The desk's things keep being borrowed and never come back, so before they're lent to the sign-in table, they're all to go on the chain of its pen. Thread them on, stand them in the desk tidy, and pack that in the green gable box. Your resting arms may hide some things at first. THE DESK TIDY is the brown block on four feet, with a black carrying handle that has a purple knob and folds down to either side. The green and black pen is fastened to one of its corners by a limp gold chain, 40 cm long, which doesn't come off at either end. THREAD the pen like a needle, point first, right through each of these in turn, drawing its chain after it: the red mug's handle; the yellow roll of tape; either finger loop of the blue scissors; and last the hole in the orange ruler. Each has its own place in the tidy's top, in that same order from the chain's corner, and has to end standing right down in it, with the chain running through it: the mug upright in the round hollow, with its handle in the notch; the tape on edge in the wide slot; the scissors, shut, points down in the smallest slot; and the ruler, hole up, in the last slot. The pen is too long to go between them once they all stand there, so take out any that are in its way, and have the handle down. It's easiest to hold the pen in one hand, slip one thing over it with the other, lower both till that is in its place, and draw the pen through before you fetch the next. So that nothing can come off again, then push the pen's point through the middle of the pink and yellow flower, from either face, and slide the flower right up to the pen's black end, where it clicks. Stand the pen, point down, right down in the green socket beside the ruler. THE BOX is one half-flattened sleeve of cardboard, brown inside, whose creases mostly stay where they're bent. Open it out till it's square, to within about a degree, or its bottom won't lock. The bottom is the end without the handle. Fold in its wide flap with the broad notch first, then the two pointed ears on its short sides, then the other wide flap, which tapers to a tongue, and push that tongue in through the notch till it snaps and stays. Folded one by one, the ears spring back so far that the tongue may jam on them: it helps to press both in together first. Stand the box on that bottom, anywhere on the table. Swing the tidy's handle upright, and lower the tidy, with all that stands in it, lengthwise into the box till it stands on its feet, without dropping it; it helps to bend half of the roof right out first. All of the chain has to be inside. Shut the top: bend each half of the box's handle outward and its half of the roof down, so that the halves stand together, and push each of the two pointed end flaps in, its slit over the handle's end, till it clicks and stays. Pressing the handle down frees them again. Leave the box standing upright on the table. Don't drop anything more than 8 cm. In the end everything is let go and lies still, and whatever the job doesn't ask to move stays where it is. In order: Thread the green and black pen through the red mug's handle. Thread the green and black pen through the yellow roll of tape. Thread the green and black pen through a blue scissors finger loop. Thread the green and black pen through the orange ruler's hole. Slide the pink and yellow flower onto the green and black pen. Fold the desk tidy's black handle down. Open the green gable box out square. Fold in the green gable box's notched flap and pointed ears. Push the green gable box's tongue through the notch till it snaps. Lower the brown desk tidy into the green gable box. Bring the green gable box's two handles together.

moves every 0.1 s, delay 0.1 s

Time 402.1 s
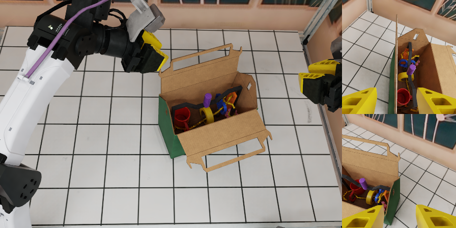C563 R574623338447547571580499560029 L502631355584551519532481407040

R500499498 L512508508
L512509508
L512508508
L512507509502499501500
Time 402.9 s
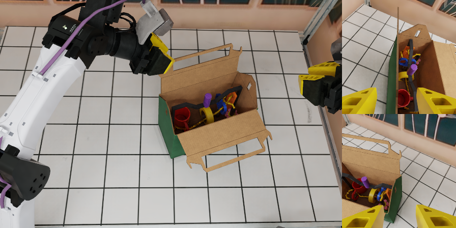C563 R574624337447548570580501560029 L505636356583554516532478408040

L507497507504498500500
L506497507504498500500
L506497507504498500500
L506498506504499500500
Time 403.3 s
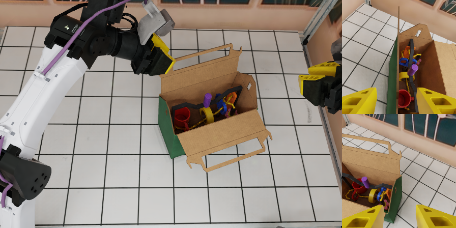C563 R574623337447548570580500560029 L506636356582554517533479408040

L505498506503499499500
L503499505
L501499503
hold
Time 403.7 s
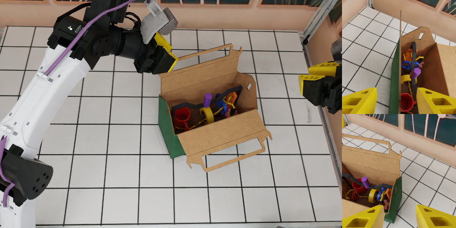C563 R574623337447548570580500560029 L507636357582553519534481408040

hold
hold
L499502499
L499502499
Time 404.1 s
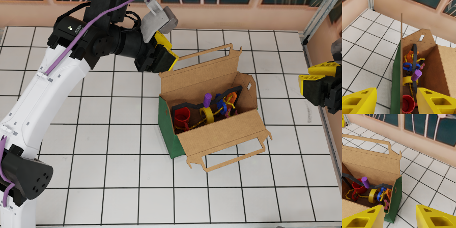C563 R574623337447548570580500560029 L508635358583553520534482408040

L499502499
L499502499
L499502499
L499502499
L499502499
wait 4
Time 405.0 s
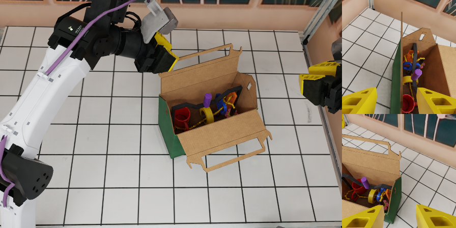C563 R574623337447548570580500560029 L508636358583553520534481408040

hold
L502500498
L505501497498501500500
L510503498
L515505499
L518507500
L519506502
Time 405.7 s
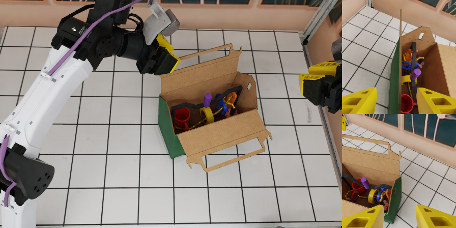C563 R574623337447548570580500560029 L508637357582554518534480408040

L516502505
L512497506503499499500
L510495507504499499500
L511495507504499499500
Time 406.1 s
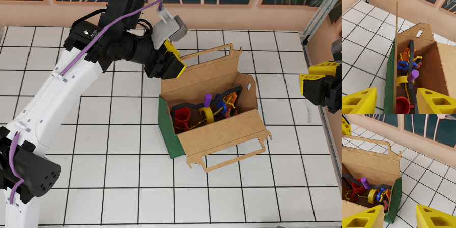C563 R574623337447548570580500560029 L513641357582555515533477408040

L512496507504499498500
L513498507504499499500
L512499506503499499500
L510499506503499499500
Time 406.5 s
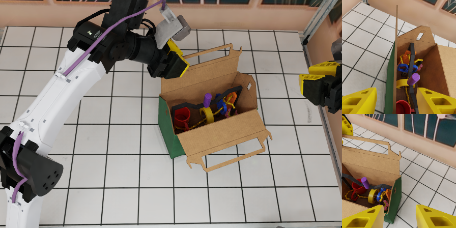C563 R574623337447548570580500560029 L514641357582554516532478408040

L508497506503499499500
L506494506504499499500
L506494505504499499500
L506494505504499499500
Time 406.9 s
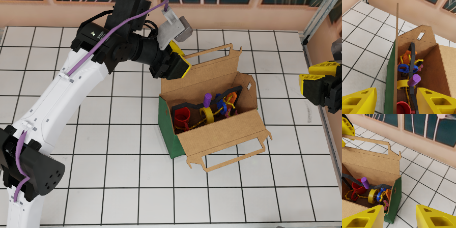C563 R574623337447548570580500560029 L515643357582555516533477408040

L506494505503499499500
L505495504503499499500
L503496503
L500499501
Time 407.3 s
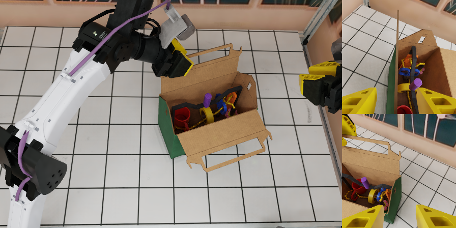C563 R574623337447548570580500560029 L517641358582554518533479408040

L500499501
L499500500
hold
hold
L500500499500500500460
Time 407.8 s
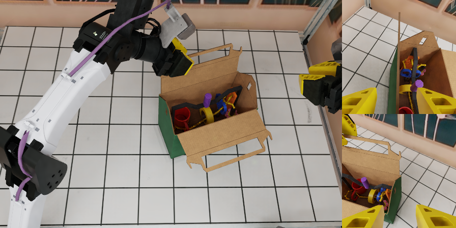C563 R574623337448548570580500560029 L517641359582554519534480408040

L500500499500500500460
L500500499499500500483
hold
hold
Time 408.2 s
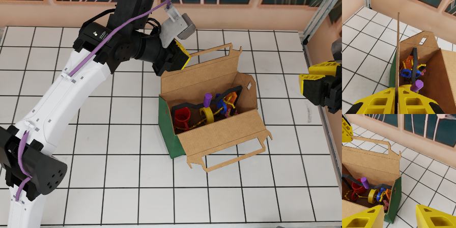C563 R574623337448548570580500560029 L517641359582553519534480408002

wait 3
L504501485502500501499
L510502471504500502499
L510503471504500502499
L511511468504500504499
L508516472506499503499
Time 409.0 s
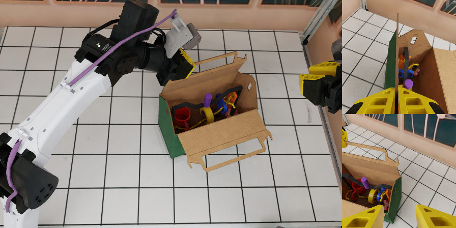C563 R574623337448548570580500560029 L520641352583553519532483407002

L505515478506498503499
L503515483507497503499
L501513489506497503499
L499513490506497503499
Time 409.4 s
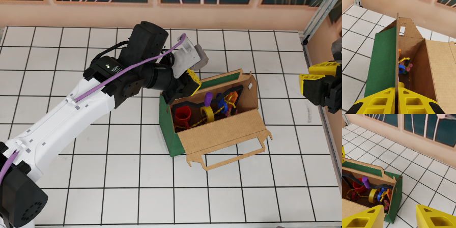C563 R574623337448548570580500560029 L523648344582554520531488406002

L499510491506497503499
L498507492506498502499
L497502494505498502499
L496502495504498502499
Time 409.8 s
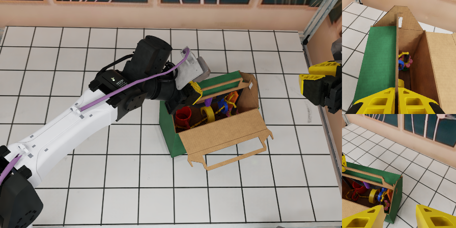C563 R574623337448548570580500560029 L524653342581554523532491406002

L496503496504498502499
L496504495504499502499
L496505495504499502499
L496504495504499502499
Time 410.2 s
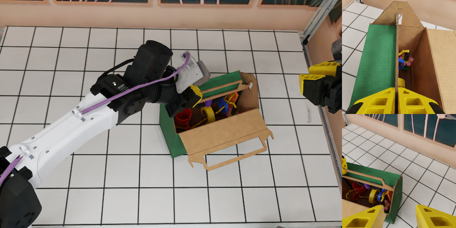C563 R574623337448548570580500560029 L524655341581554524533493406002

L496503495504499502499
L497503496503500502499
L496503497503500502499
L496503497502499502499
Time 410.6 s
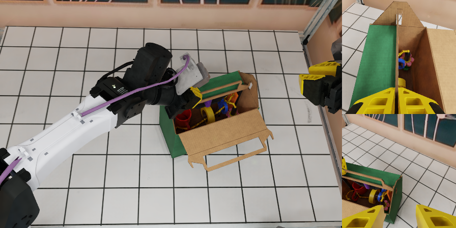C563 R574623337448548570580500560029 L524655341581554525533494406002

L496503497502499502499
L496503497502499502499
L496503497
L496503498
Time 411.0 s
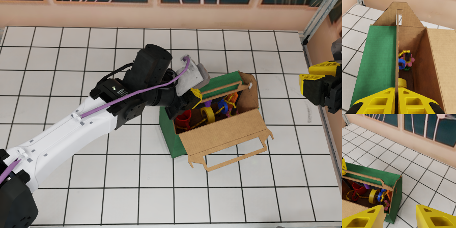C563 R574623337448548570580500560029 L524655341580553526533496406002

L496503498
L497503498
L497503498
L497503498
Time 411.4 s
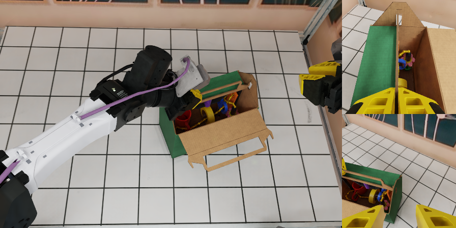C563 R574623337448548570580500560029 L524655341580553527534498406002

L497503498
L497503498
L497503498
L498503499
L498503499
L498502499
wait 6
L499501499499501501539
L500501499499501501539
L502499500501501499525
L507493505504501496500
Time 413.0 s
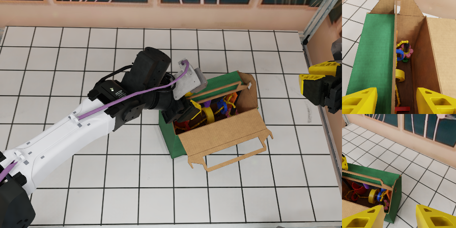C563 R574623337448548570580500560029 L521658339577559525534494406040

L509488508506501494500
L509486508506501494500
L498479504506501494500
L486472500505501494500
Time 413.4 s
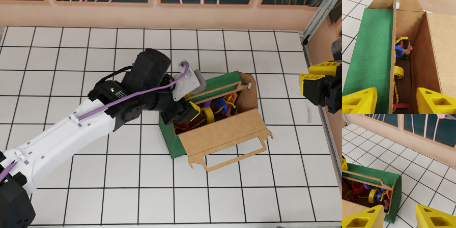C563 R574623337448548570580500560029 L521659338576560524534494406040

L474463491505501495500
L465451484506501496500
L460441475509501497500
L459440467510502499500
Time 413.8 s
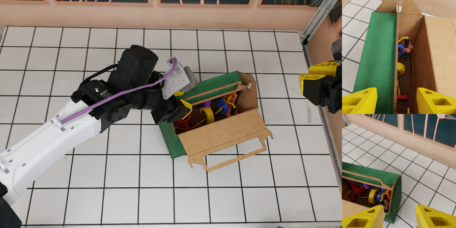C563 R574623337448548570580500560029 L514651337578557527536496407040

L460448459512502503500
L460455457514502507500
L465468459517500510500
L470476463519499511500
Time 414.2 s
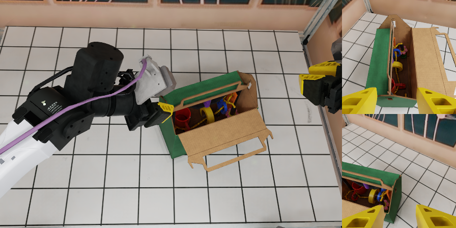C563 R574623337448548570580500560029 L502631325578553533534508406040

L480487470516499510500
L484491474518498511500
L485492475521496512500
L488492473524496513500
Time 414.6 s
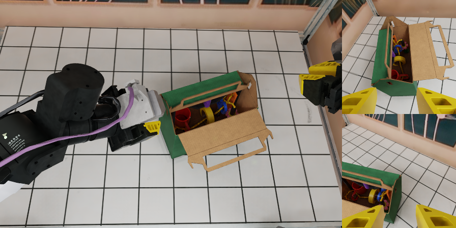C563 R574623337448548570580500560029 L496626314574553541532526409040

L488489474527496512500
L489490479529494511500
L492493483529493510500
L497494488530493509500
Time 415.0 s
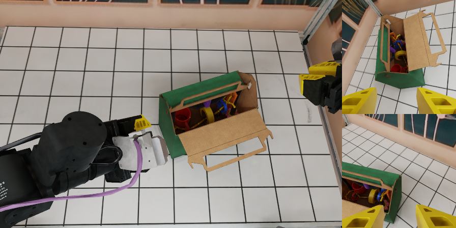C563 R574623337448548570580500560029 L495626302570552549525546415040

L500492491531492507500
L503492493532492506500
L506491494532492504500
L509492496532491503500
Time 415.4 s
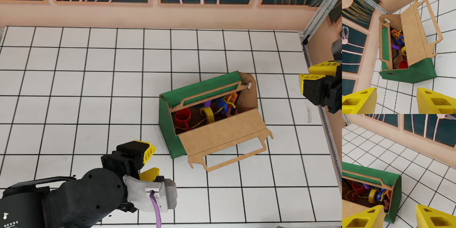C563 R574623337448548570580500560029 L497632293563547562514571431040

L511493496531491502500
L515497497531492501500
L520502497530492502500
L525508500528492502500
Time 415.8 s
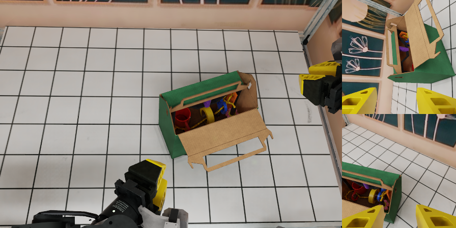C563 R574623337448548570580500560029 L502637288560533573506589454040

L528510500526493501500
L522503502522493498500
L523502503519494496500
L524502504517495495500
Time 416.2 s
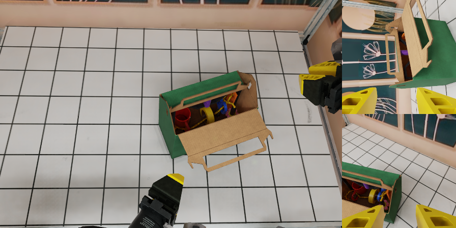C563 R574623337448548570580500560029 L510647287557523579497597474040

L527509504516496496500
L518504503512496495500
L518504504510497494500
L519504506509497493500
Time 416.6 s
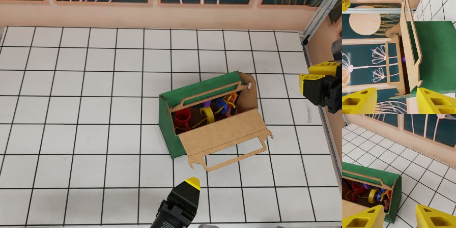C563 R574623337448548570580500560029 L518655287555512583493599490040

L522511507509497495500
L515508506506497496500
L511500507505497494500
L510493508503497491500
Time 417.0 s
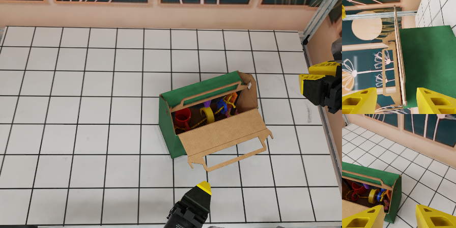C563 R574623337448548570580500560029 L525662288556508583491600497040

L508494508502497492500
L510497509502497494500
L511495508502498493500
L512495508502498493500
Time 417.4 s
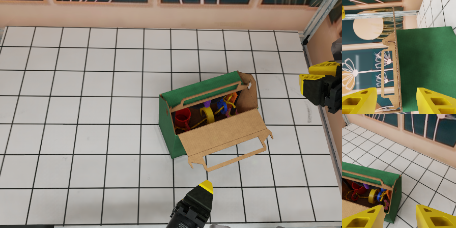C563 R574623337448548570580500560030 L527664289555505583492600499040

L509494507501498494500
L509493506501498494500
L509493506501498494500
L510496506501499494500
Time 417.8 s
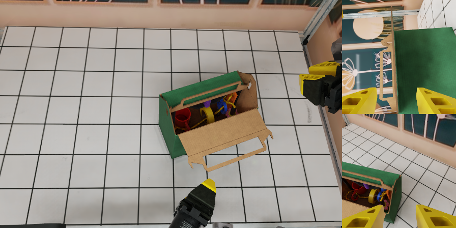C563 R574623337448548570580500560030 L528665290554504584493600499040

L510498507501499495500
L510497507501499495500
L509494505501499495500
L507492504501499494500
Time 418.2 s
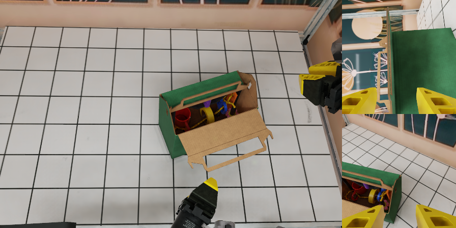C563 R574623337448548570580500560030 L530667291554504584493600499040

L506491503501500494500
L506491503501500495500
L506492503501499495500
L505492503501499495500
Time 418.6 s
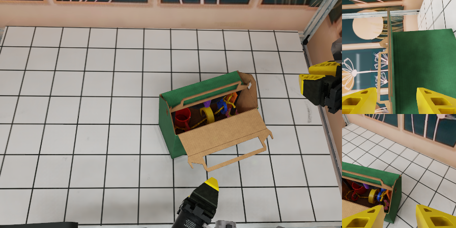C563 R574623337448548570580500560030 L530667291554504584494600500040

L504493503501499496500
L501495502
L501497501
hold
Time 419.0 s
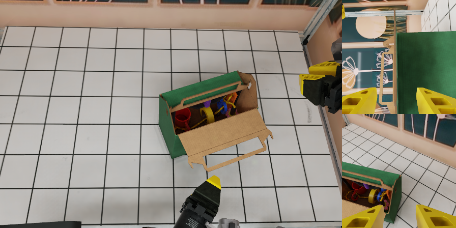C563 R574623337448548570580500560030 L531665292553501585497600501040

hold
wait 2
L500501503499500500500
L500500506497500500500
L503500511
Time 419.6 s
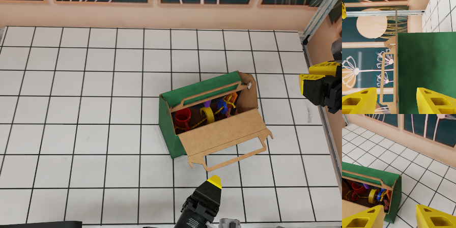C563 R574623337448548570580500560030 L532665292553501585498600501040

L506501514497501500500
L509501515497501499500
L510504513497502500500
L510507510498502501500
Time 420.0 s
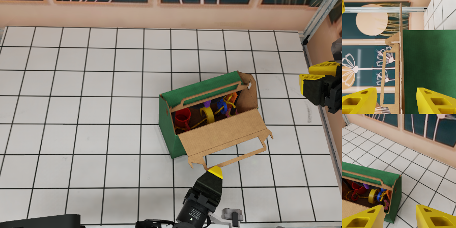C563 R574623337448548570580500560030 L533663297551500586500600500040

L507509505498503502500
L507508503498503502500
L507506504498502501500
L508505505498502501500
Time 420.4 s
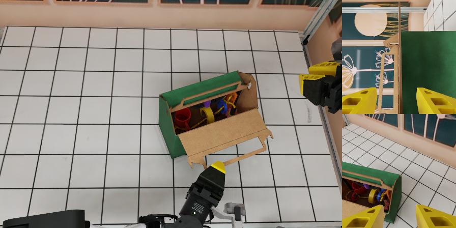C563 R574623337448548570580500560030 L534664300552501586499600500040

L507506507498502501500
L506507506498502502500
L505507504498502502500
L504507501498502502500
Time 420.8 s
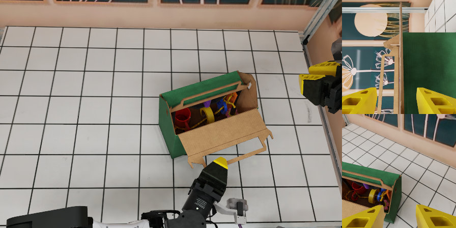C563 R574623337448548570580500560030 L536664302552500586500600500040

L503507499498502502500
L503507499498502501500
L503507499498502501500
L502506499498502501500
